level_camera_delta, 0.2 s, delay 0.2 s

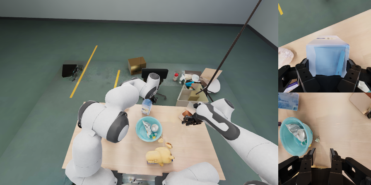R 364 838 386, -42 91 6, 90 43 -13, 32. L 97 876 604, -4 100 7, 90 7 -42, 70. Camera 1064, 2 78 63, 100 -2 0

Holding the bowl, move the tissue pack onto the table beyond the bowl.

R500500500500500500501 L498502498499500501461
